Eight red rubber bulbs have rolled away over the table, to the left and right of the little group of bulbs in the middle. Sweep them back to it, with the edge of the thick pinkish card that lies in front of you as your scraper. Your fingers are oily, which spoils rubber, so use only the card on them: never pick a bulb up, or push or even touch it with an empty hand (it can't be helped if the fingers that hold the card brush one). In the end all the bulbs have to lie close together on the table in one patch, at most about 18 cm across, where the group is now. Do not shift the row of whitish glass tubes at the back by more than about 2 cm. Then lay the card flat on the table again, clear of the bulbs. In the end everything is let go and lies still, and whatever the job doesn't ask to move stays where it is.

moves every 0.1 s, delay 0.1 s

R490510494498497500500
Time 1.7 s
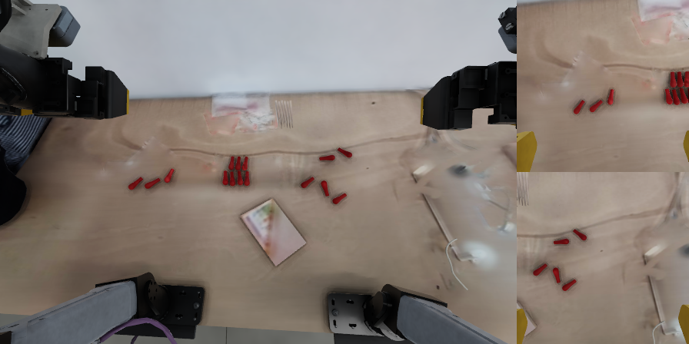C565 R568569302501589545600501496093 L433569312503589546600499494093

R480519488496494500500
R472526482494491500500
R470522480496490499500
R472520480498491498500
R482512486499495498500
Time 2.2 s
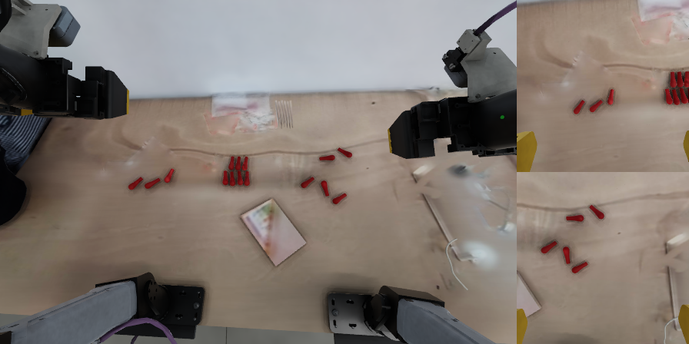C565 R558580297495593536600502508093 L433569312503589546600499494093

R482514487499496498500
R480517487498496498500
R474524482496493498500
R482515486498496499500
R483514487499497499500
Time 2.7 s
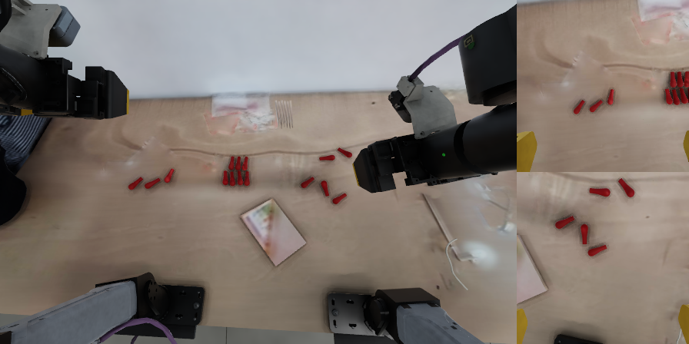C565 R548589290493595529598501520093 L433569312503589546600499494093

R481517486499497498500
R474523482497494498500
R483516487498497498500
R484515489498498498500
R482517488498497498500
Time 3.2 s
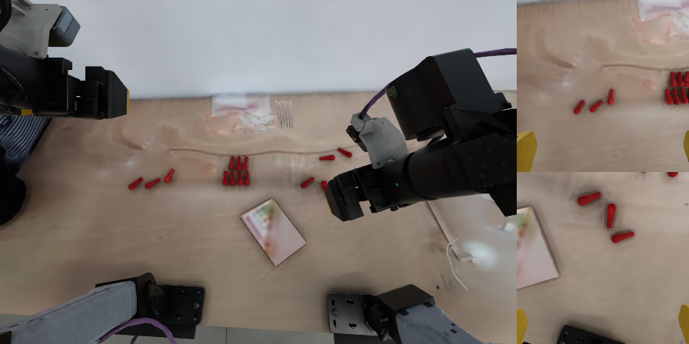C565 R539597284492597522595501530093 L433569312503589546600499494093

R475524482497494498500
R483517487498497498500
R483516488498498498500
R481517488498497498500
R475525483496494497500
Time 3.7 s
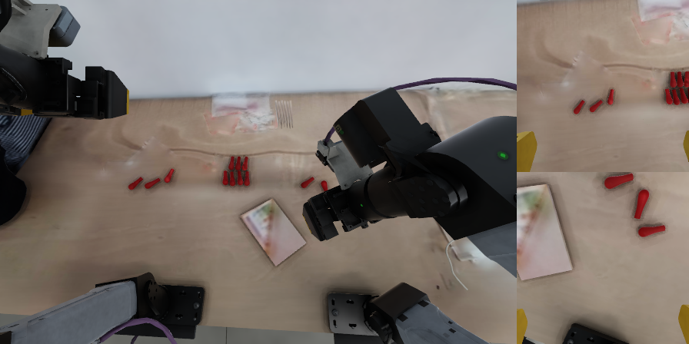C565 R530605279492598517592501540093 L433569312503589546600499494093

R483520488497497497500
R483521490497498497500
R481523489497497497500
R475529484495494495500
R483522488496497496500
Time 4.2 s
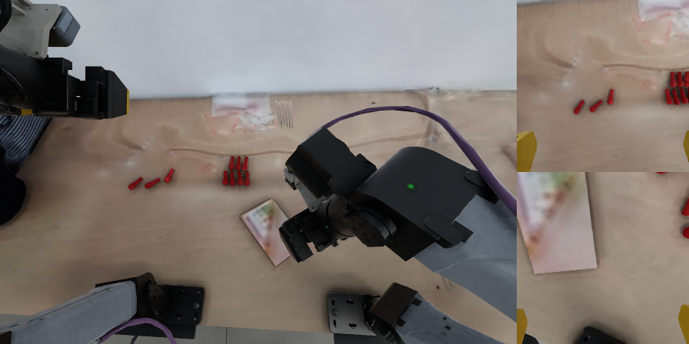C565 R521615273494599510586500550093 L433569312503589546600499494093

R486522492497499497500
R488522493497499497500
R487525491496498496500
R488523491496498496500
R492516493498499498500
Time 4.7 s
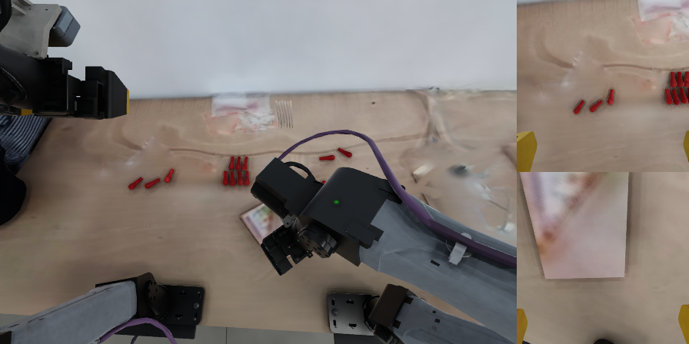C565 R514624269498600504583499556093 L433569312503589546600499494093

R495513495498500498500
R498513495498501498500
R500513495497501497500
R501513494497501497500
R500511494497500497500
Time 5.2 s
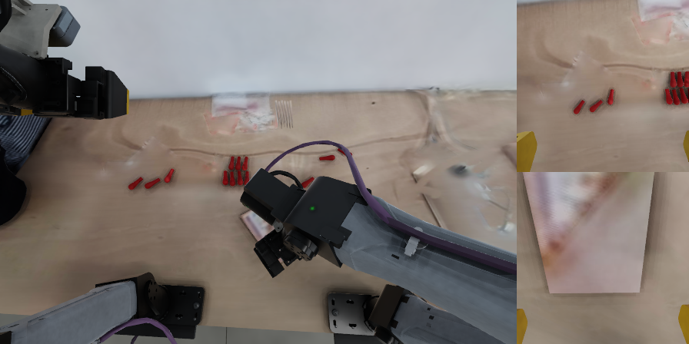C565 R511629268499600503582499557093 L433569312503589546600499494093

R501511494497500497500
R501511494496500497500
R502508494497501498500
R502506494497501498500
R503503494497501498500
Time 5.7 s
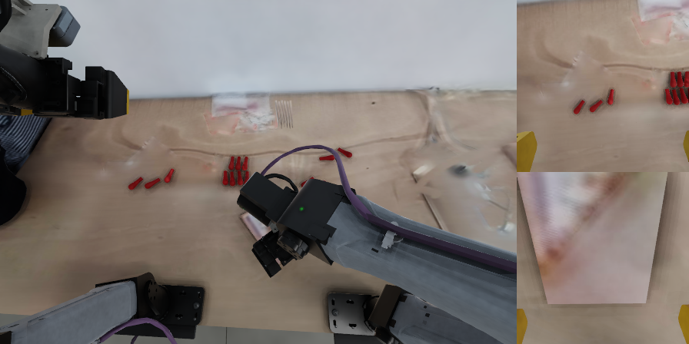C565 R510632268500600502582499558093 L433569312503589546600499494093

R503503493497501498500
R504503493497501498500
R504502493497501498500
R504502494497501498500
R503501495498500498500
R503501496
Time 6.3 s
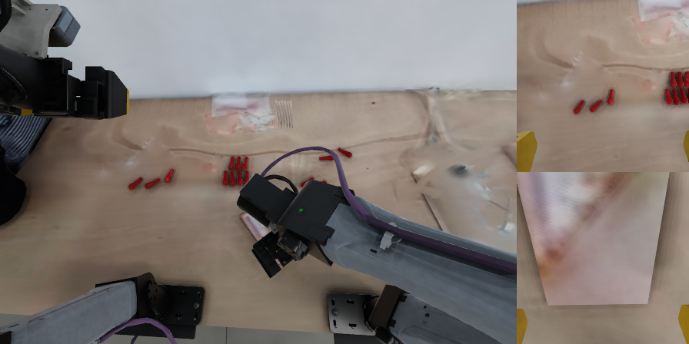C565 R510633268500600502582499557093 L433569312503589546600499494093

R503501496
R504500497
R504500497
R503500497
R502500498
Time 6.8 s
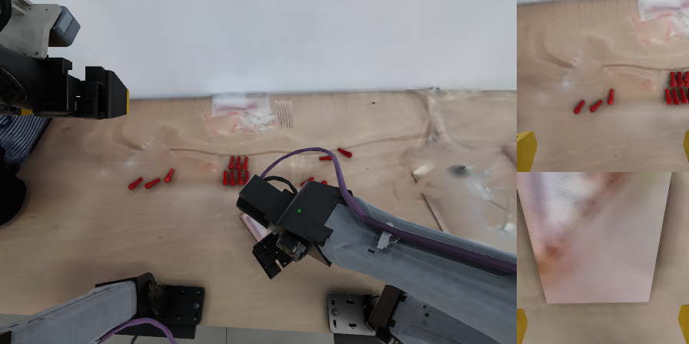C565 R511633267501600501582498557093 L433569312503589546600499494093

hold
hold
hold
hold
R499506498
R499512495
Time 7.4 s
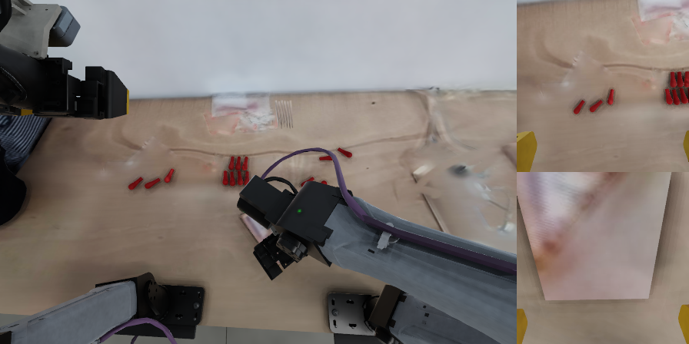C565 R511633267502600500582498558093 L433569312503589546600499494093

R498513496
R494511500501501502500
R490509505503502504500
R489507506503501505500
R490507506503501505500
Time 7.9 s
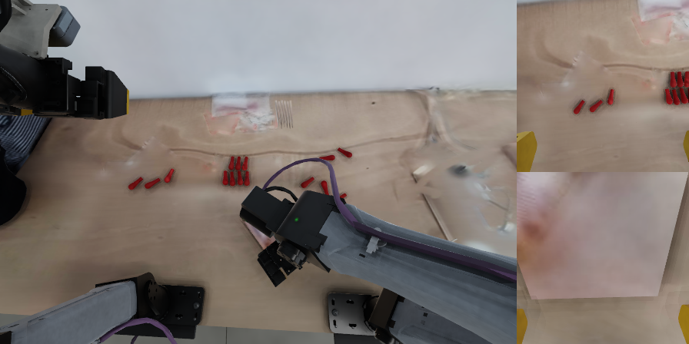C565 R514637263505600498582497558093 L433569312503589546600499494093

R489506507503500504500
R490507507503500504500
R490507507503500504500
R491507507503500504500
R491508507503500504500
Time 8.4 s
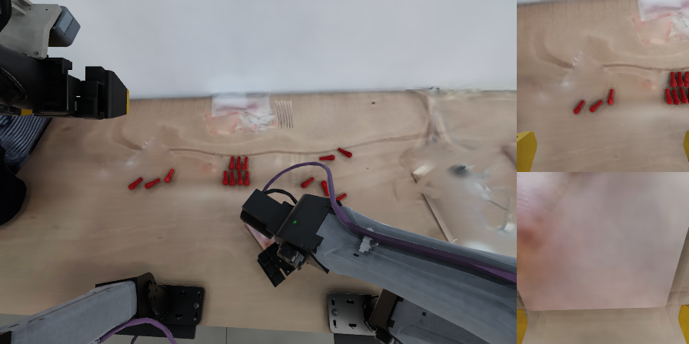C565 R513640263505600498582497557093 L433569312503589546600499494093

R491507506503500504500
R491507506503500503500
R491507506503500503500
R492507506503500503500
R491507506503500504500
R492507506503500503500
R492507506503500503500
R491507506503500503500
R491507506503500504500
R492507506503500503500
R492507506503500503500
R491507506503500503500
R491507506503500503500
R492497506503500503500
R492486506503500504500
R491479506503500504500
R491472507503500504500
R491474507503500504500
R492480506503500504500
R495487504502500503500
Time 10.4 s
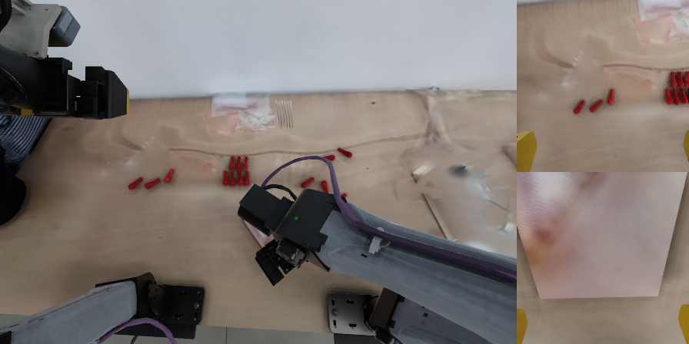C565 R512636264504600498582498557093 L433569312503589546600499494093

R494489504502500503500
R493489505503500504500
R492489506503500504500
R492490506503500504500
R494493504502500503500
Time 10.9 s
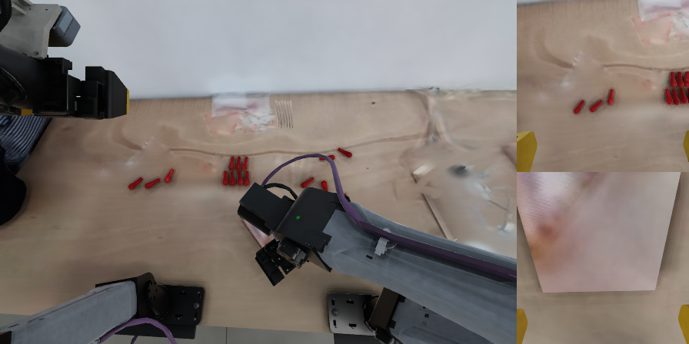C565 R512634264503600499582498557093 L433569312503589546600499494093

R498498502
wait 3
R500507500
R500513500
R500515501
R500519501
R499520501
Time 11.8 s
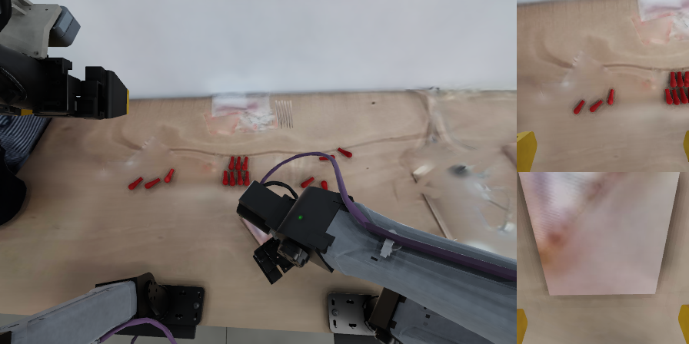C565 R511633265501600500582499557093 L433569312503589546600499494093

R499518501
R499517501
R500517501
R500518500
R501519500
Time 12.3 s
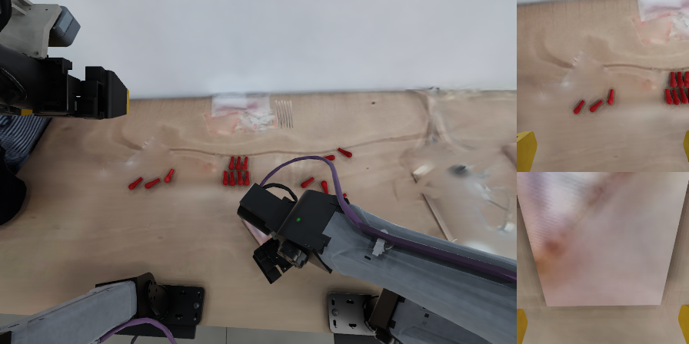C565 R511636265501600501582499557093 L433569312503589546600499494093

R500518500
R500518500
R500516500
R501514500
R501512500
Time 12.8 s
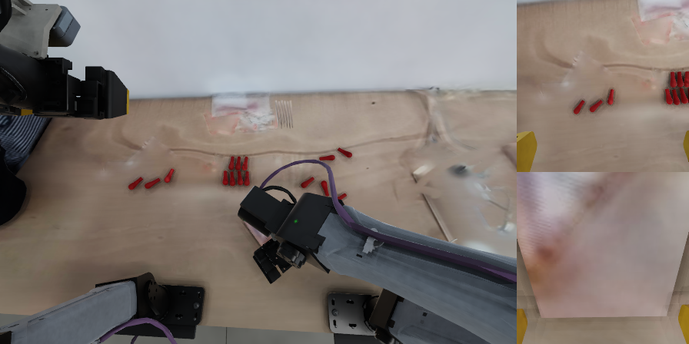C565 R511639265501600501582499557093 L433569312503589546600499494093

R502512499
R502512499
R502512499
R502509499
R500505500
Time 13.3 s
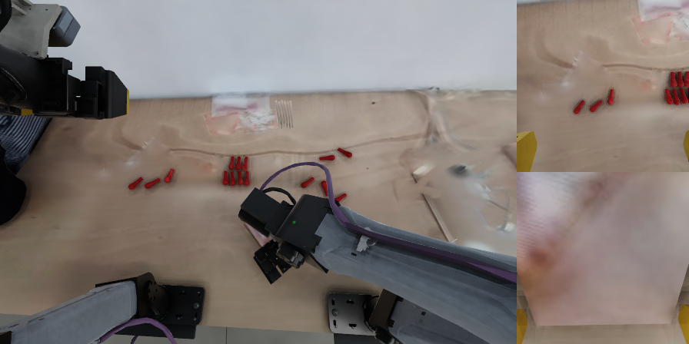C565 R511641265502600500582499557093 L433569312503589546600499494093

hold
hold
hold
hold
hold
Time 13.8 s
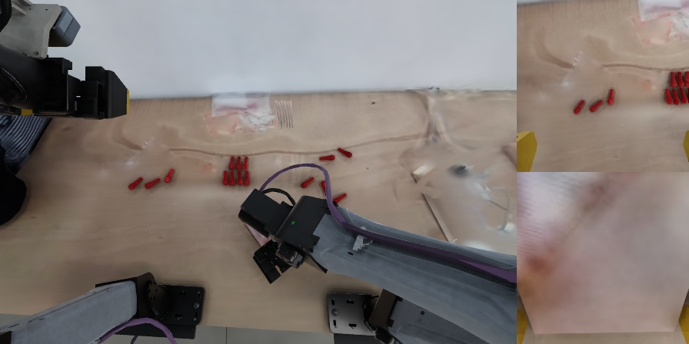C565 R511642265501600500582499557093 L433569312503589546600499494093

R501500499500500499478
R501500499500500499478
R501500500500501499484
R501500500500501499484
R501500500500501499485
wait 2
R501485500
R501471499
R514466505500505499490
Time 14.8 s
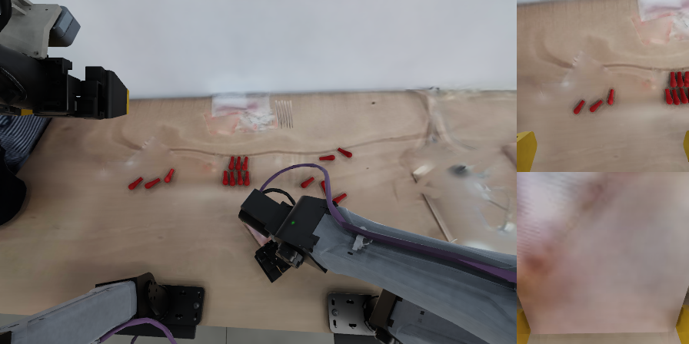C565 R511641265502600500582499557087 L433569312503589546600499494093

R525466512501508501490
R533471514501510502490
R538479515501510501490
R540486514500508500490
R543491514501508500490
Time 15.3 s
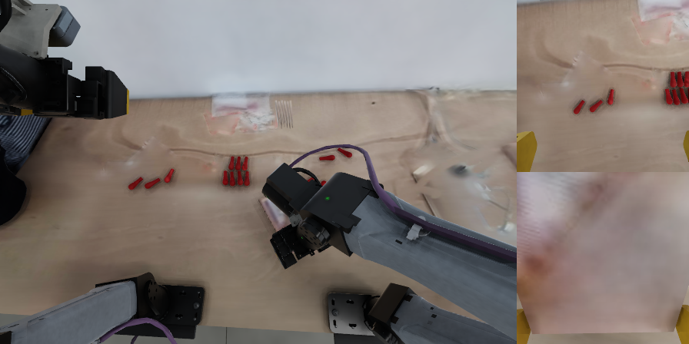C565 R521633270502600499590499543087 L433569312503589546600499494093

R532494508500504500490
R532495506500503500490
R534494510501504500490
R542494514502507500490
R531494509502503500490
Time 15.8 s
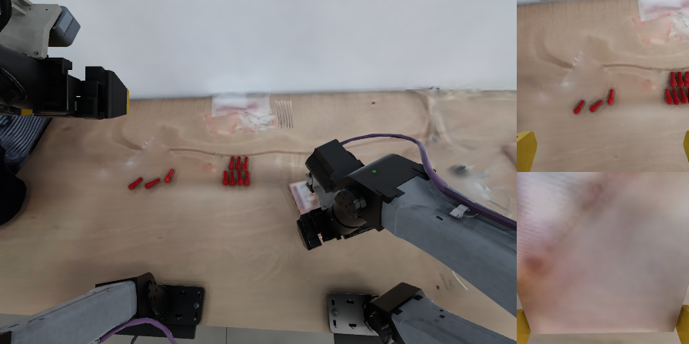C565 R535633276502600498596499528087 L433569312503589546600499494093

R530494508502502500490
R533494510502503500490
R542494514502507500490
R530494511502504500490
R529494513502503500490
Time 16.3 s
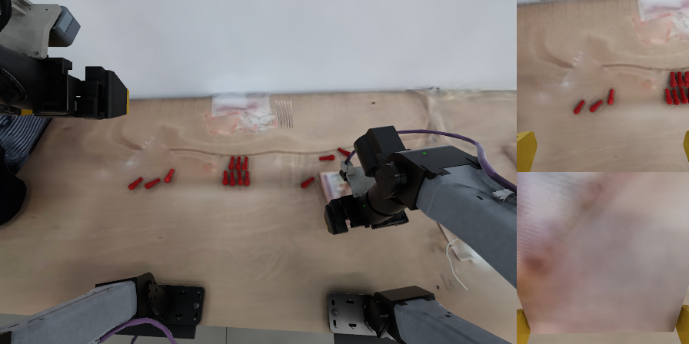C565 R549633280501600497599499513087 L433569312503589546600499494093

R531493518503503500490
R540491524503507499490
R530490522504504499490
R526496522505502499490
R523500520506501499490
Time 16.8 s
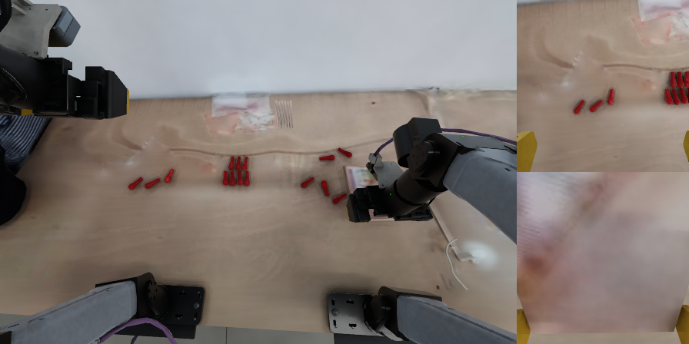C565 R561633283500600494600500502087 L433569312503589546600499494093

R525503521506503499490
R523502523507502498490
R517502522508500498490
R512502520508498497490
R509502517507498497490
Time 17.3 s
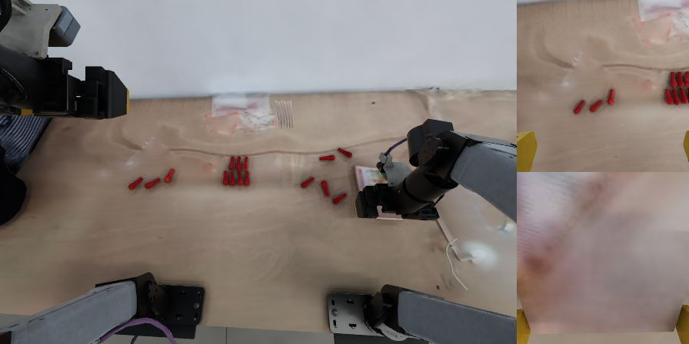C565 R567637285499600493600501496087 L433569312503589546600499494093

R508503514506498498490
R507504511505498498490
R506506509505498498490
R505507507504498498490
R505506506503498499490
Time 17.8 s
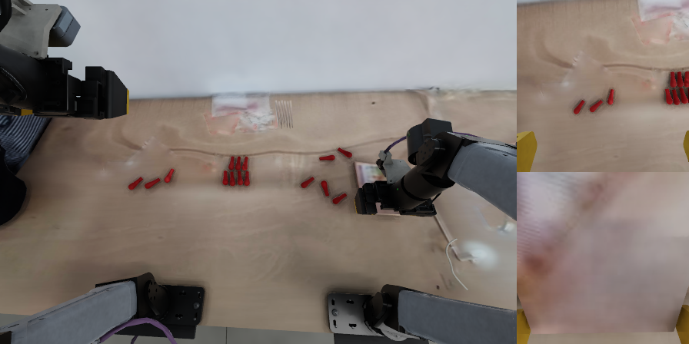C565 R568640287500600496600500496087 L433569312503589546600499494093

R505503506503498499490
R505501506503498499490
R505500505503498499490
R505500505503498499490
R505500504503498498490
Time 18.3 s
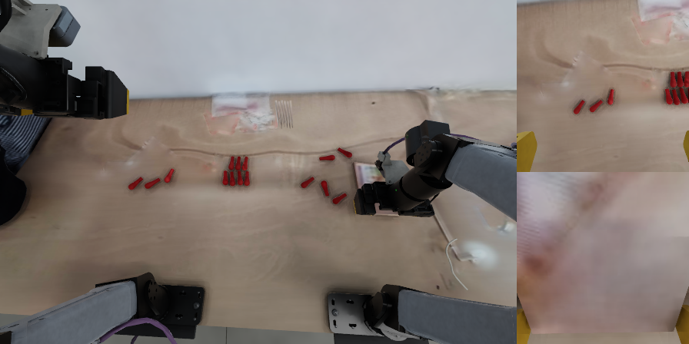C565 R568641288500600496600500496087 L433569312503589546600499494093

R504500504503498499490
R502499503
R502498502
R501498501
hold
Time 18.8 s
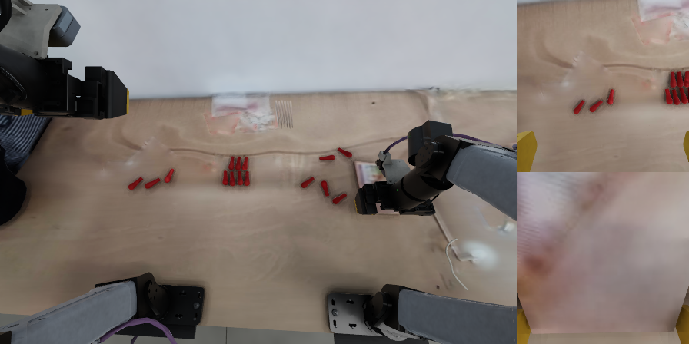C565 R569641289500600498600499498087 L433569312503589546600499494093

hold
R500498501
R500498501
hold
hold
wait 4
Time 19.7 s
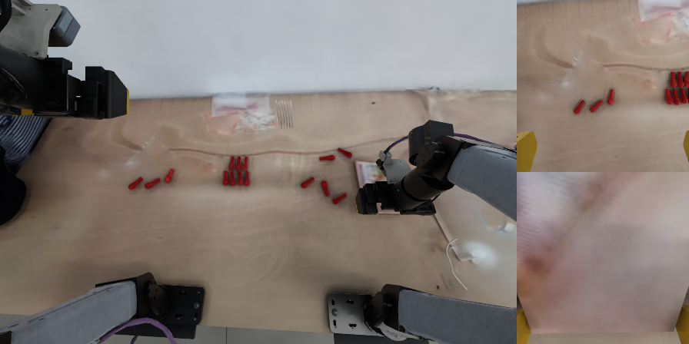C565 R569641289501600499600499498087 L433569312503589546600499494093

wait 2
R491499502500497500490
R482499504500494500490
R473499505500492500490
R467499505499491500490
R466499503499491500490
R467499502499492500490
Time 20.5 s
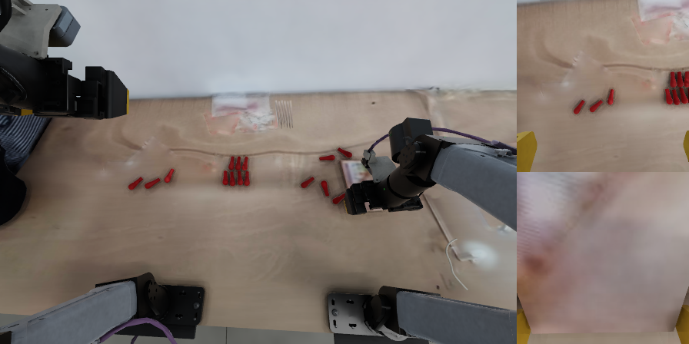C565 R561641290501600499600499509087 L433569312503589546600499494093

R467499500499492500490
R467499499500492500490
R467499497500492500490
R467499496499492500490
R467500494499492500490
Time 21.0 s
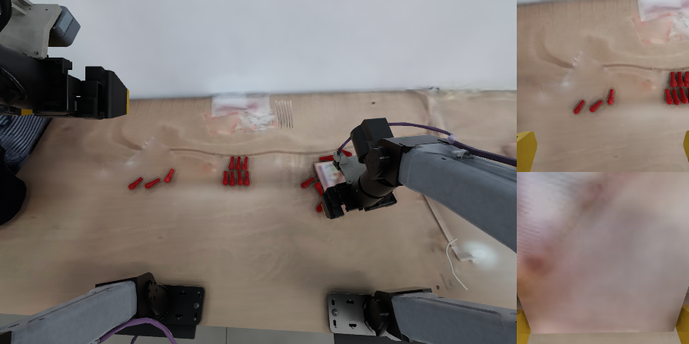C565 R548641290501600499597499524087 L433569312503589546600499494093

R468500492499492500490
R468500491499492500490
R465502487498491500490
R464504484496490501490
R461507480495491502490
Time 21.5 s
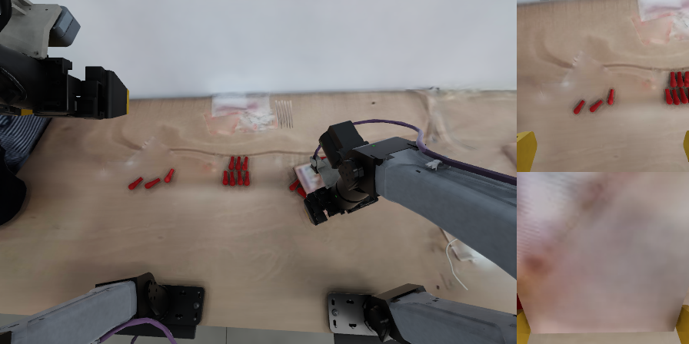C565 R538638290505600505593493536087 L433569312503589546600499494093

R462510478493492505490
R462512475491492506490
R476502479489495507490
R497488489491499503490
R517482500493504501490
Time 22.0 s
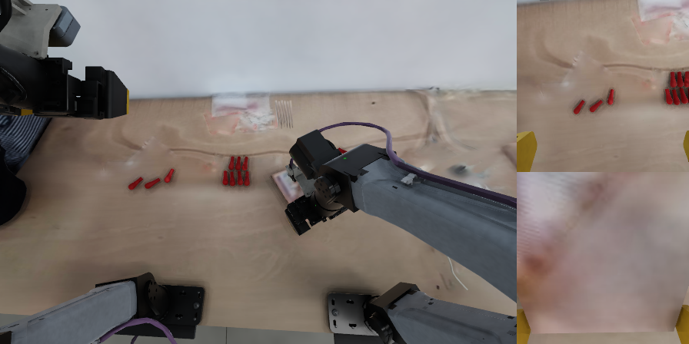C565 R528637286502600504589496546087 L433569312503589546600499494093

R528478510495507500490
R530479514497507501490
R531485514497507501490
R532491515497508501490
R534494517497509501490
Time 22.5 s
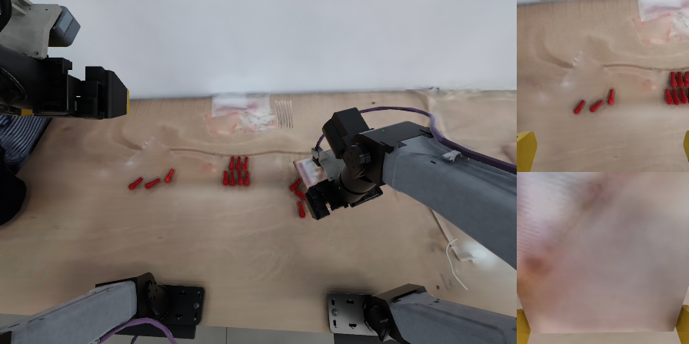C565 R542632292503600503595497532087 L433569312503589546600499494093

R521497512497505501490
R521500513496505501490
R524501514495506501490
R533501520496510501490
R524500515497507501490
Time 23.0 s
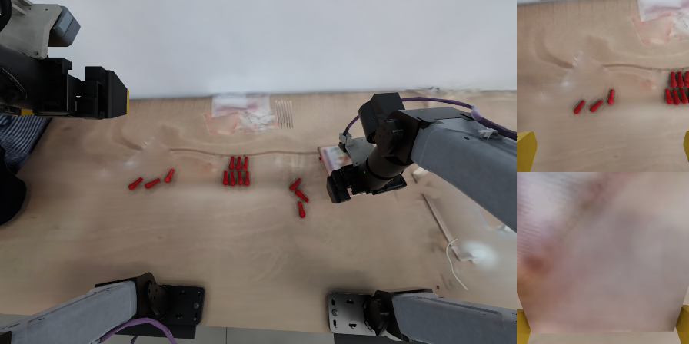C565 R553631298503600502598497520087 L433569312503589546600499494093

R522501514497506501490
R525501517497507501490
R532501522496510502490
R524502516496508502490
R518508512496505502490
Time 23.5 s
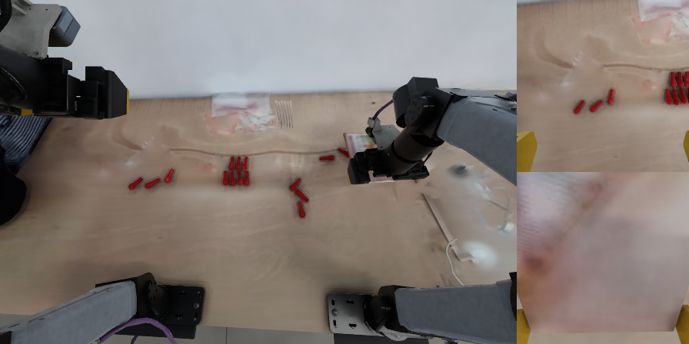C565 R566630305503600502600496505087 L433569312503589546600499494093

R512513508496503502490
R513515510496504502490
R514514511498504502490
R509513513
R504513512
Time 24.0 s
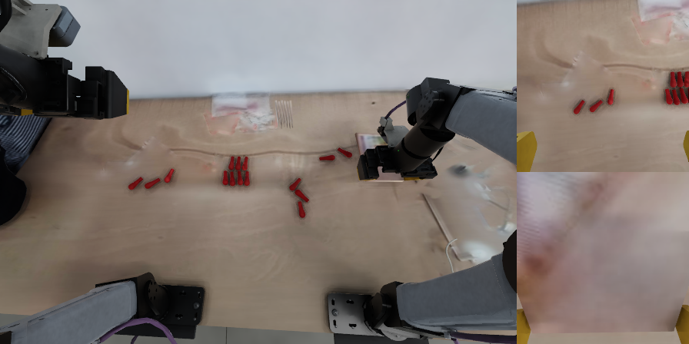C565 R572634306503600498600497497087 L433569312503589546600499494093

R501514511
R500515509
R499515507
R499517504
R498518502
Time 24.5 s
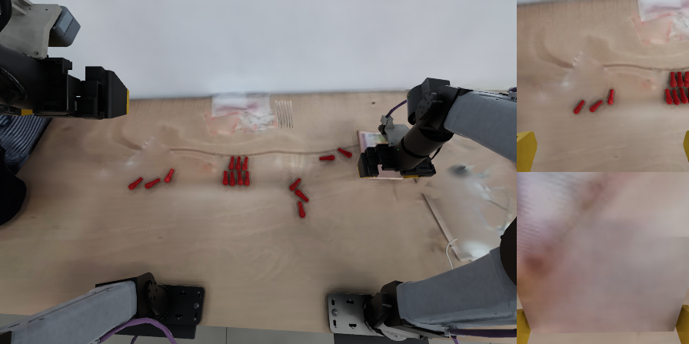C565 R573636309503600501600497497087 L433569312503589546600499494093

R498518500497499502490
R497516499497499502490
R497513499497500502490
R498512499497500502490
R498511499497500502490
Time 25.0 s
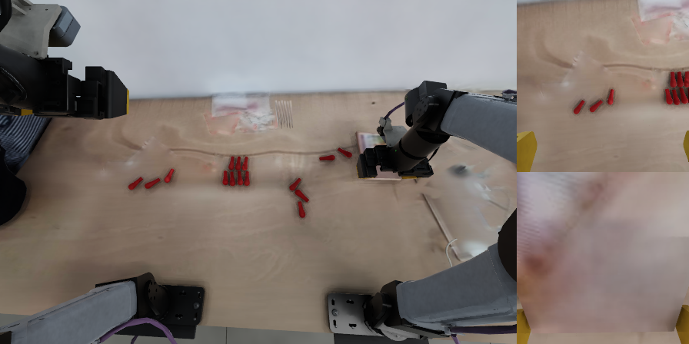C565 R573638309503600501600497497087 L433569312503589546600499494093

R497511499497499502490
R497509499
R498505500
R498502501
hold
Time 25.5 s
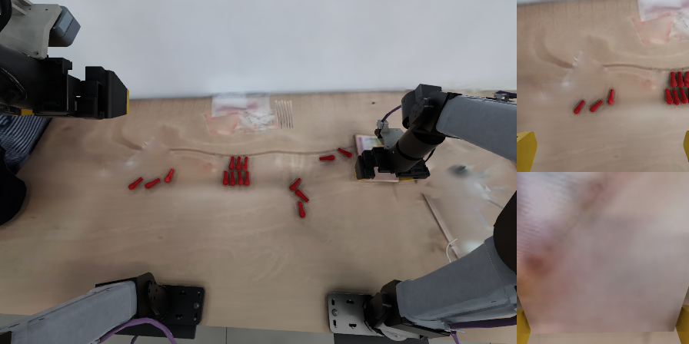C565 R573640309502600499600498497087 L433569312503589546600499494093

hold
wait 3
R490500502500498500490
R480499504500495500490
R471499505500493500490
R465499505500492500490
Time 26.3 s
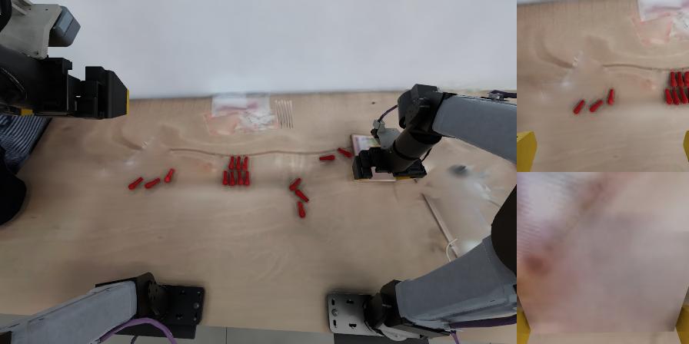C565 R570641310502600498600498501087 L433569312503589546600499494093

R464499504500494500490
R465499503500495500490
R465499501500495500490
R465499500500495500490
R465499498500495500490
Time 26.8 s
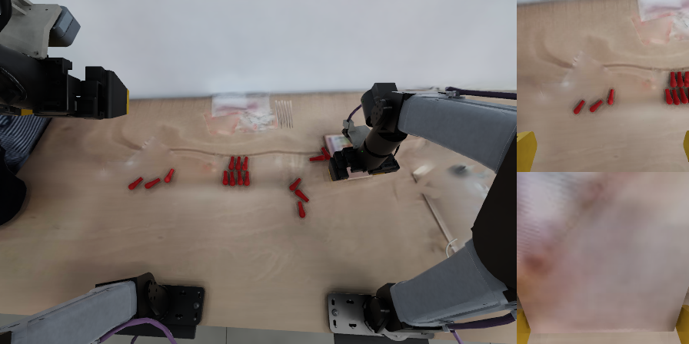C565 R555641312502600499599498515087 L433569312503589546600499494093

R465499497500496500490
R465499496500496500490
R465499495500496500490
R466500493500496500490
R466499492500495500490
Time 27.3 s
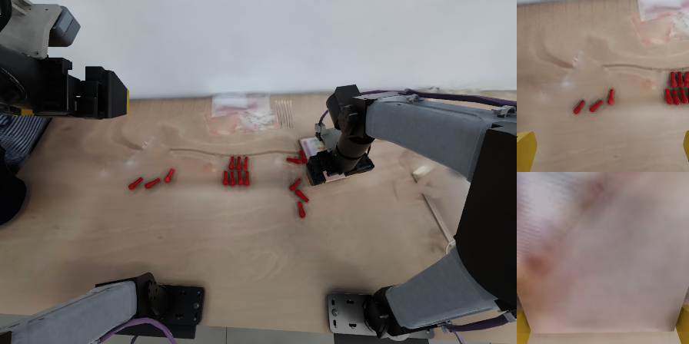C565 R541641310502600499596498527087 L433569312503589546600499494093

R466499491500495500490
R466499490500495500490
R467499488500496500490
R468499487500496500490
R468500484500495499490
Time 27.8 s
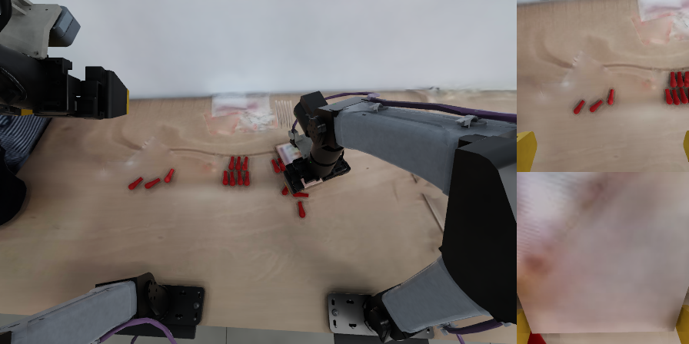C565 R527641307502600500593499538087 L433569312503589546600499494093

R469500484500495499490
R475500485500497499490
R480499487500498499490
R496486495
R505473498
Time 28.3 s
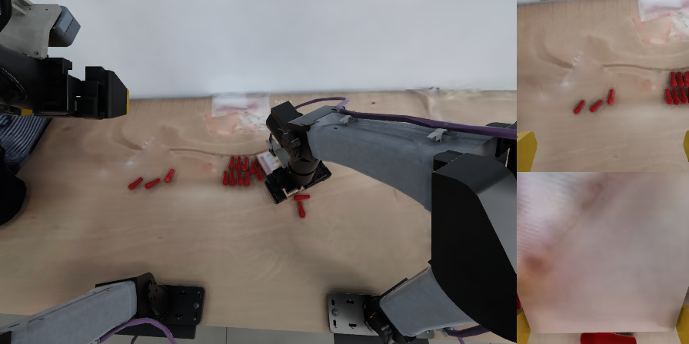C565 R517640303502600501589498545087 L433569312503589546600499494093

R515468489499507500490
R524465481500514500490
R529469471501521501490
R532479461500526500490
R532490455498529499490
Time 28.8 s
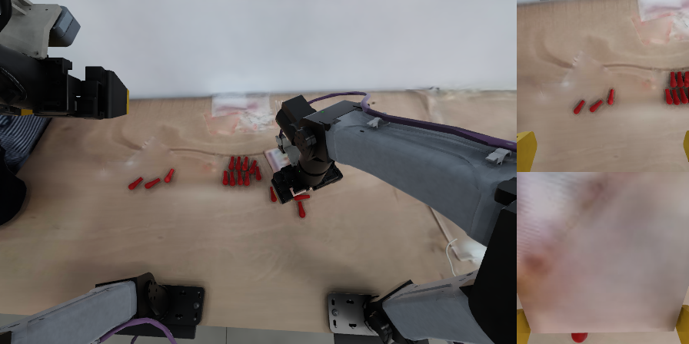C565 R522633299500600502593499536087 L433569312503589546600499494093

R530494455498530499490
R530493458499531499490
R528492461500531499490
R521492472500524499490
R519499476499521499490
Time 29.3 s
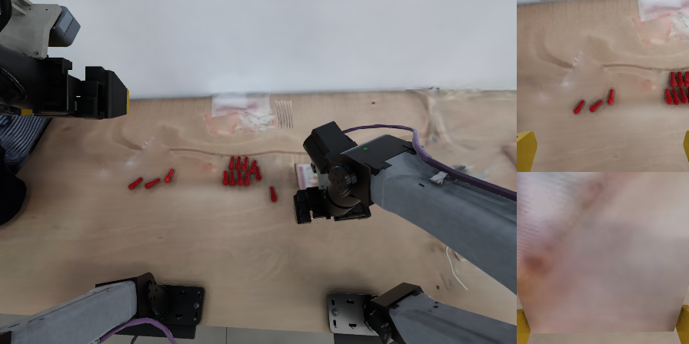C565 R533632282500600501600499503087 L433569312503589546600499494093

R517505478498519499490
R517508477499518499490
R512504485500514499490
R507504494502510500490
R504505500503507500490
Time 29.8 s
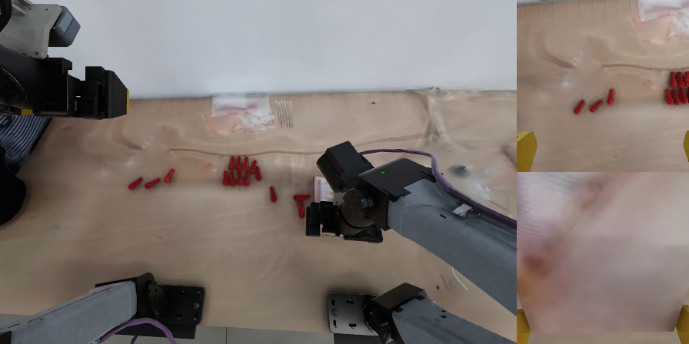C565 R537635275502600497599498489087 L433569312503589546600499494093

R503507500503505500490
R502507502503505500490
R502506503503504500490
R502507503503504500490
R502508503502504500490
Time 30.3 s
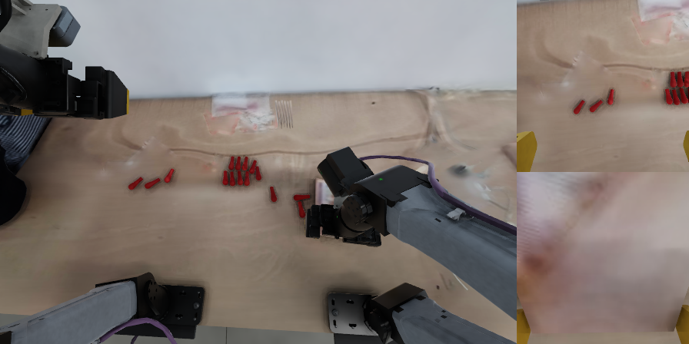C565 R538639275501600498599499486087 L433569312503589546600499494093

R502507502502504499490
R502504503502504499490
R502501502502504499490
R502500502501503499490
R503500501501503499490
